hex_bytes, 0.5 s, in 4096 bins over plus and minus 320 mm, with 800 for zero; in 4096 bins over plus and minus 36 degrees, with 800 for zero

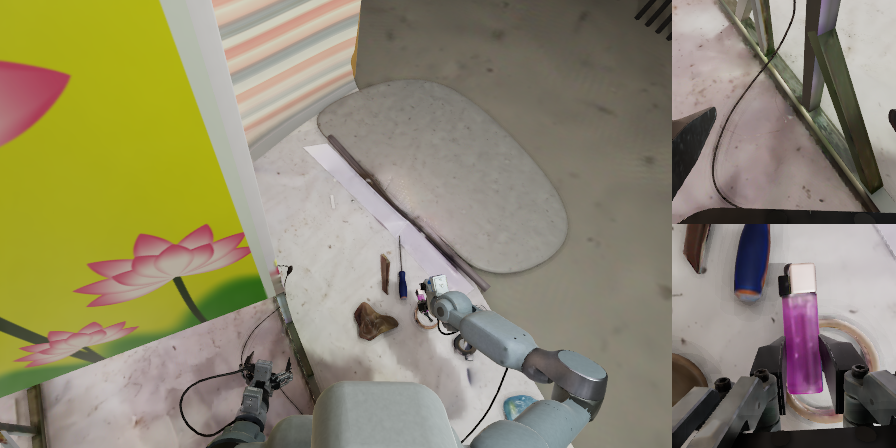R 320 1469 464, -7 94 34, 98 0 20, 22. L -158 1325 264, 10 60 80, 99 2 -15, 101. Camera 1549, 2 89 46, 100 -2 0

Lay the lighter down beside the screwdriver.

9DE87F9E272880DA29FFF800800800800800800000
